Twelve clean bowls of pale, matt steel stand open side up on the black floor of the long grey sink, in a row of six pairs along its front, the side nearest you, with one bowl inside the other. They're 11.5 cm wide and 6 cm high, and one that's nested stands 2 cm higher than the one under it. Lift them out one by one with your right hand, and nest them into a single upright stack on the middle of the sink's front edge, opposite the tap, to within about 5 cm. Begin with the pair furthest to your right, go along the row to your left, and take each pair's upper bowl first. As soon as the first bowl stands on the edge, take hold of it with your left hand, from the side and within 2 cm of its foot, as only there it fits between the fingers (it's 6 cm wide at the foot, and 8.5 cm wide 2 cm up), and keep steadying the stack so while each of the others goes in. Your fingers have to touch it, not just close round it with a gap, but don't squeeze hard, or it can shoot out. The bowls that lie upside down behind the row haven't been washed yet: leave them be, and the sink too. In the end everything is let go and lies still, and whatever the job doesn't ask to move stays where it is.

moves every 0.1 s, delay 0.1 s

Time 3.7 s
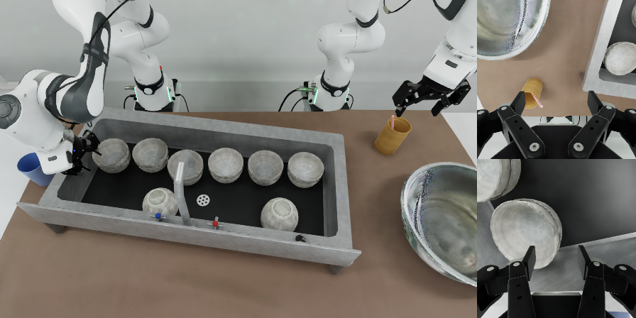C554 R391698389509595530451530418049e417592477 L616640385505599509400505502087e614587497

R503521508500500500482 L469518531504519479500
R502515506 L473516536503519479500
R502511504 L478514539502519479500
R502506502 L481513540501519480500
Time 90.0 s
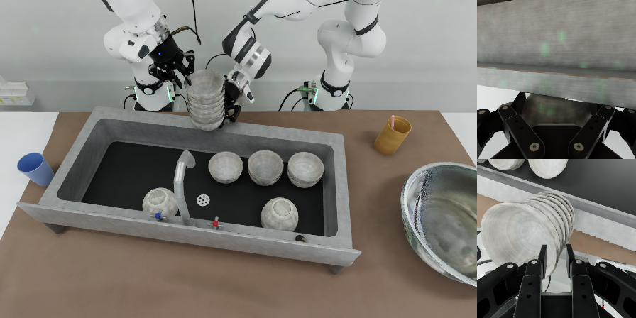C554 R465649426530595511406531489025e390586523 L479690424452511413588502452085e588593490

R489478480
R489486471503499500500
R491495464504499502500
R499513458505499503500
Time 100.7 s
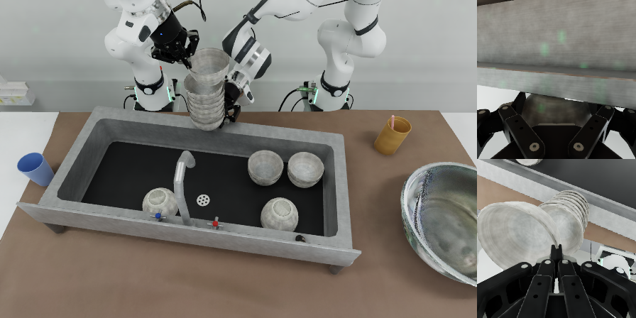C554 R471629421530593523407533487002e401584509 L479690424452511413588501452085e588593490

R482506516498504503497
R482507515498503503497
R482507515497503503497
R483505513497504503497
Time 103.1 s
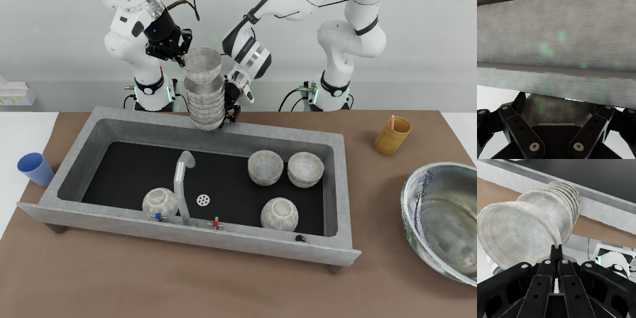C554 R465632426528594520405530490002e394585516 L479690424452511413588501452085e588593490

R500497498
R500497499
R500497499
hold
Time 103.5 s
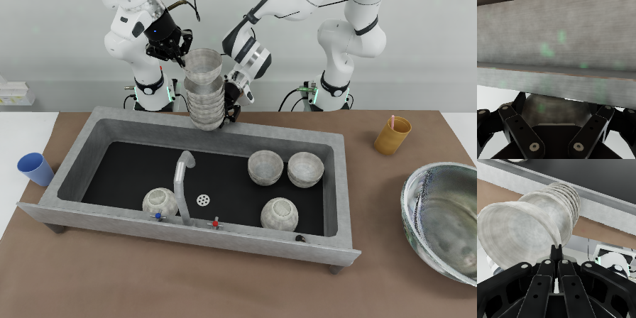C554 R466632426528594520405530490002e394585516 L479690424452511413588501452085e588593490

hold
hold
hold
hold
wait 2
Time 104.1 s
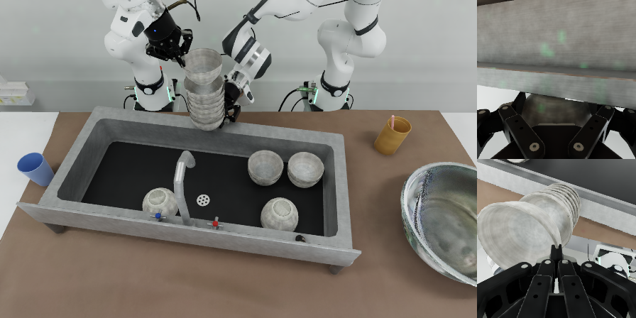C554 R466631425528594520405530490002e395585516 L479690424452511413588501452085e588593490

hold
hold
hold
R501512501501499500497
R501524501503499500497
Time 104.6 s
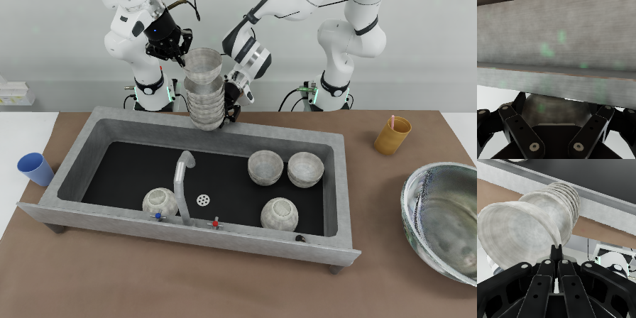C554 R466631426528594520405530490002e395585515 L479690424452511413588501452085e588593490

R502535501503500501497
R502542501503500500497
R503536501
R502527502
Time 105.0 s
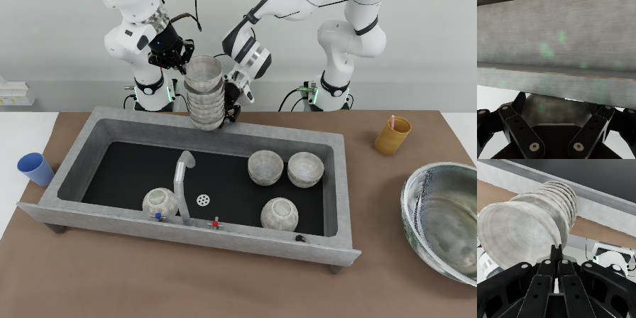C554 R466639425525594523405528490002e396584514 L479690424452511413588501452085e588593490

R502515502
R501508502
R501505502
R501504502
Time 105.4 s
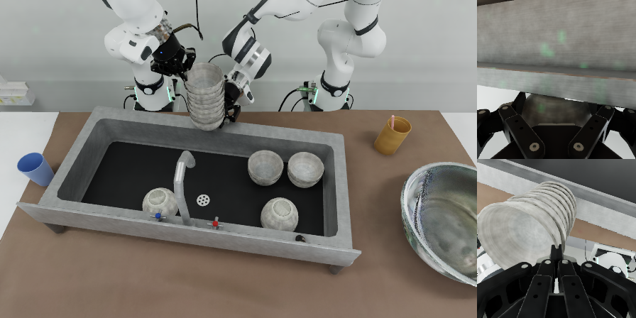C554 R466643425525594524405528490002e396584514 L479690424452511413588501452085e588593490

R501503502499501498523
R501503502499501498523
R500496500499501498523
R498490498499501498510
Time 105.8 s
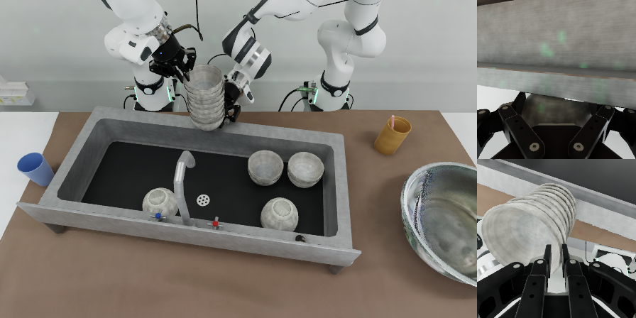C554 R466644425525594523405528490020e396584514 L479690424452511413588501452085e588593490

R501481488499499498500
R504474478
R513477469500496498500
R521485461500495500500
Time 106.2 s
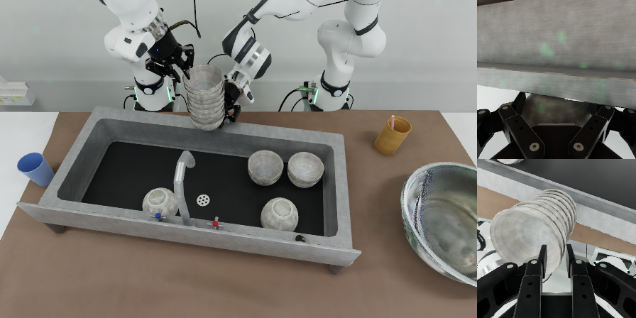C554 R465640422528594521405531489026e397584513 L479690424452511413588501452085e588593490

R523494464501495502500
R531505465501494503500
R536511468501493503500
R539514468501492502500
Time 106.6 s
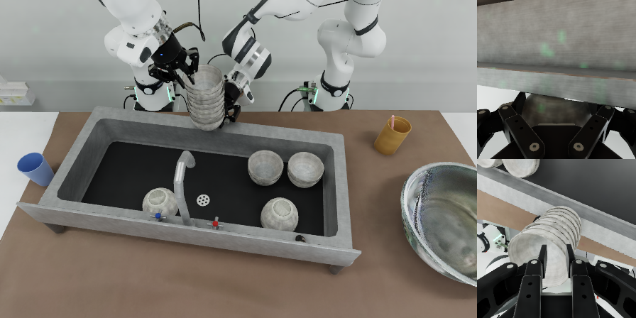C554 R471638412528594521406532484026e405584506 L479690424452511413588501452085e588593490

R530509475501494501500
R530513476500494501500
R532516478499494501500
R536520477498494500500
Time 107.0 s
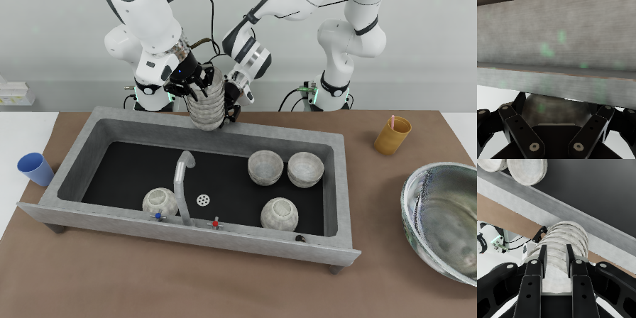C554 R479643405526594523408531478026e415585498 L479690424452511413588501452085e588593490

R531516482499495500500
R532520482499495501500
R533523482499495501500
R536527480498494500500
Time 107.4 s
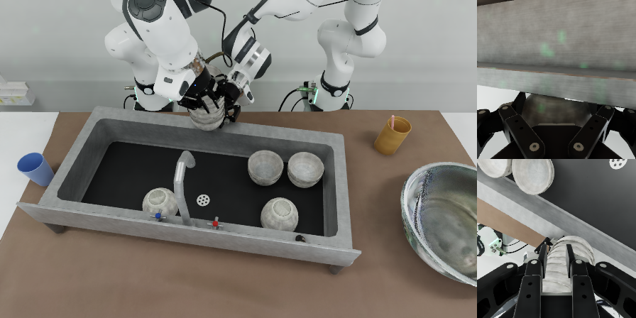C554 R487650400526594522409532473026e421586493 L479690424452511413588501452085e588593490

R531522484499495501500
R530525484499495501500
R531527483499494501500
R534531482498494500500
